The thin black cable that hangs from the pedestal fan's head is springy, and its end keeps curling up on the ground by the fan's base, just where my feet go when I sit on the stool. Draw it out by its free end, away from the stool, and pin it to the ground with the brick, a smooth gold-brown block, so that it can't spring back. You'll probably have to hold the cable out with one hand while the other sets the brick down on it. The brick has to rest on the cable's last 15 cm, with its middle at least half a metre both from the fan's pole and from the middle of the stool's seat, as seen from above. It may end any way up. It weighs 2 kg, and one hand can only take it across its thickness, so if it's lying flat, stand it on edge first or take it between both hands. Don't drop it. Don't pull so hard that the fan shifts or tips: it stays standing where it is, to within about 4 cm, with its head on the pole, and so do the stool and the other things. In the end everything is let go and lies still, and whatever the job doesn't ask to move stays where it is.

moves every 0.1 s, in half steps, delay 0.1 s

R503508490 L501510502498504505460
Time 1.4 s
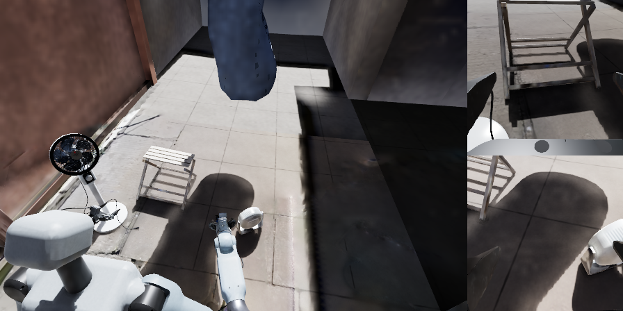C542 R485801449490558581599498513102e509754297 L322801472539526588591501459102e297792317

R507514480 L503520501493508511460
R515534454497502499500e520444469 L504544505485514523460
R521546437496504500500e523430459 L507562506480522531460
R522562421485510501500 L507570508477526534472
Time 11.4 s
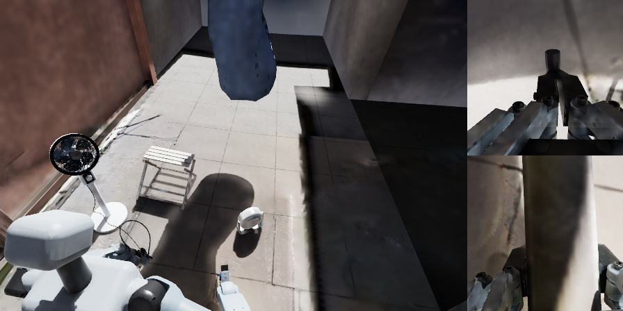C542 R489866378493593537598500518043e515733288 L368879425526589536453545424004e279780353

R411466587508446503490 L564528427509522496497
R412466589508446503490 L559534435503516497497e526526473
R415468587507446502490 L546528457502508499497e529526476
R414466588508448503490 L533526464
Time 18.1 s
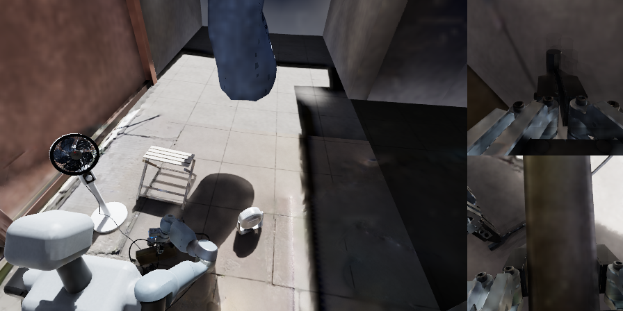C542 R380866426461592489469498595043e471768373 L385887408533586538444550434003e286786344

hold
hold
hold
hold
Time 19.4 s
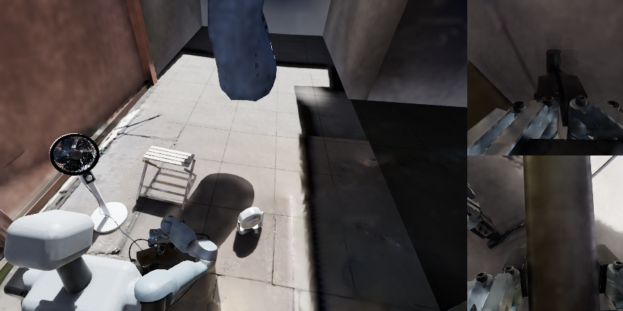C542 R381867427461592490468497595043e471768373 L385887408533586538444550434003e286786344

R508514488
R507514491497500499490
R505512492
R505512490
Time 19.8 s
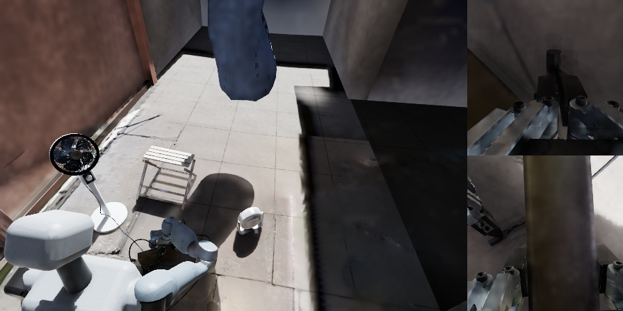C542 R383869426462592489469498595043e471768373 L385887408533586538444550434003e286786344

R502514489497500499490
R502512489
R501514491
R497514493
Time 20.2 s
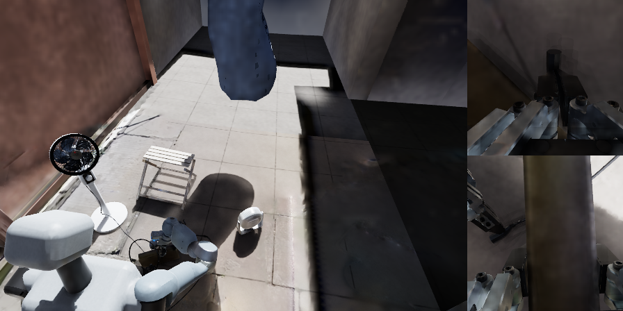C542 R383871425462592489469499595043e471769372 L385887408533586538444550434003e286786344

R497516493
R497516493
R498518494
R498518494
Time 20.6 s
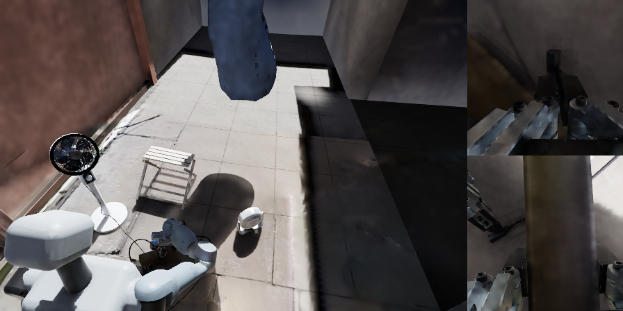C542 R383873425462592489469499595043e470770372 L385887408533587538444550434003e286786344

R498518494
R499518492
R499520492
R500500500
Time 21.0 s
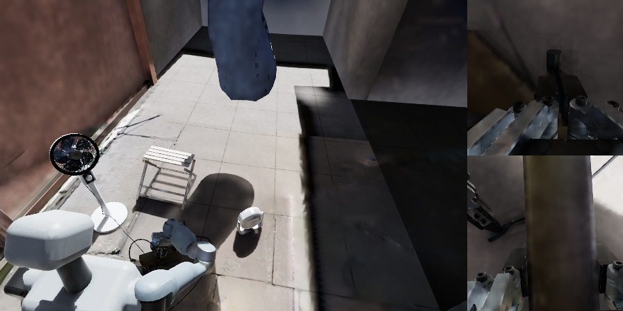C542 R383874425462592488468499595043e469770372 L384888408533587538443550434003e286786344

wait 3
R501506497
R504510494
R502508495
R502508495
R502508495
R502508495
R502508495
R502508495
R502508495
R502508495
R502508495500500500532 L500500500500500500523
R502508495500500500532 L500500500500500500523
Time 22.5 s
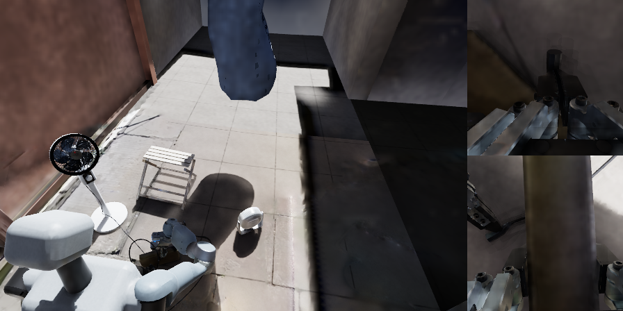C542 R383874426462592488468499595045e469770373 L385887408533586538444550435007e286786344

R504508494500500500528 L498502501500500500518
R510512492499500498511 L489506504501498502505
R511512489 L488506502
R512512491 L491504504
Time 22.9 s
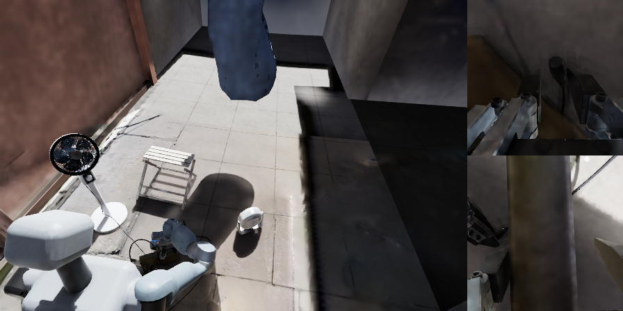C542 R382874426461592489468498595074e469770372 L386887407534586538444551435024e286787344

R508508493 L495502504
R505504496 L497500503
R504488499 L494486496
R502470499 L493472488
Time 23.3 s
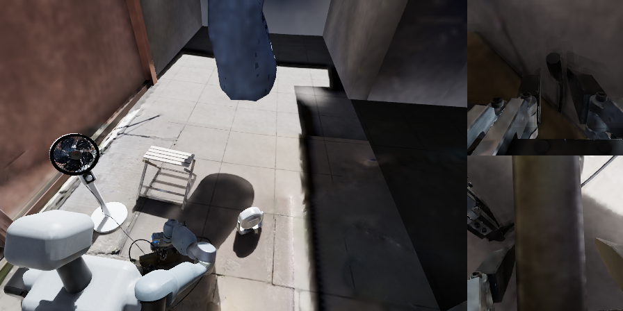C542 R384875425462592488468499595074e470769372 L384887408533586538444550434024e284785343

R500434504 L488446468
R499404509 L482426453
R503398520 L480424448
R508404527 L482426447e458472458
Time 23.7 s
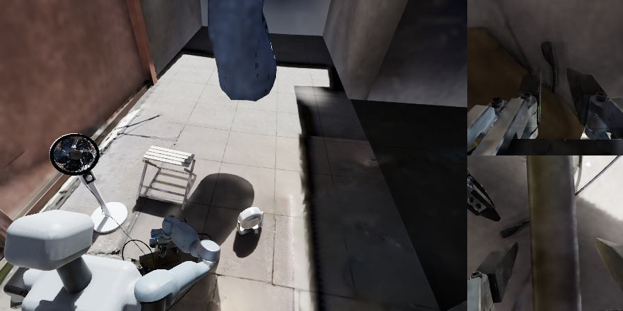C542 R385860425462592488468499595074e475765373 L379875400532587538444550434024e277781340

R512432525 L487448460e473482457
R508454521 L495466470
R504480509 L500484487
R500490506 L500492496
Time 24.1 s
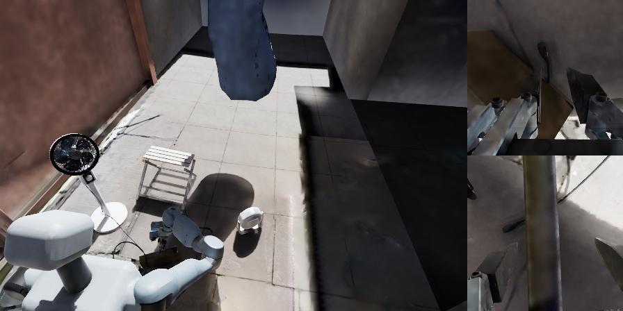C542 R387851429462592489468499595074e478761374 L377868395533586538444550434024e273778335

R499494503
R499496503
R499496503
R499496503
hold
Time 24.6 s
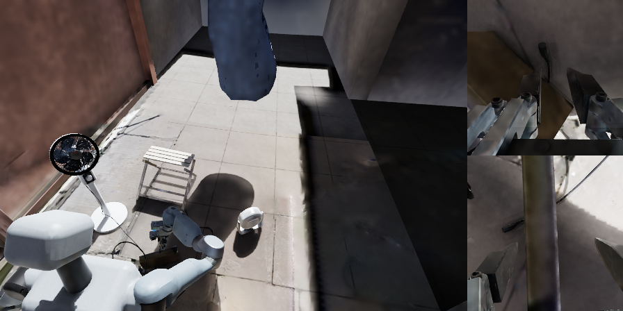C542 R387850429462592489468499595074e478761374 L377867395533586538444551434024e272777335

hold
hold
hold
hold
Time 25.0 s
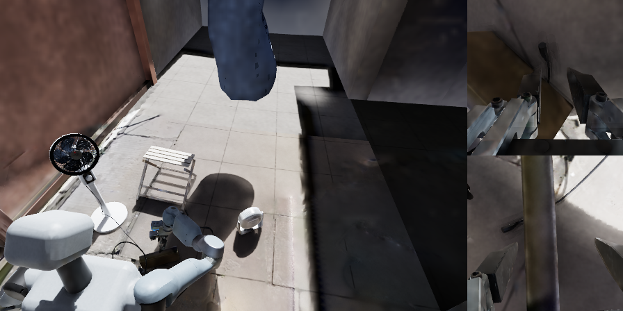C542 R387850429462592489468498595074e478761374 L377867395533586538444551434024e272777335

hold
hold
hold
hold
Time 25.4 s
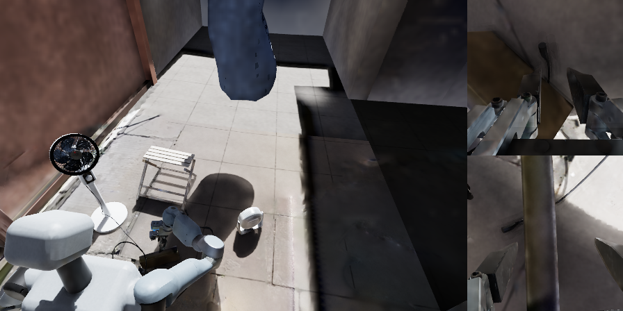C542 R387850429462592489468498595074e478761374 L377867395533586538444551434024e272777335

hold
hold
hold
hold
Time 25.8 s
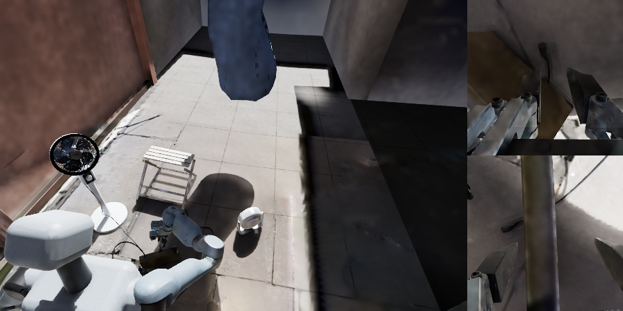C542 R387850429462592489468498595074e478761374 L377867395533586538444551434024e272777335

done
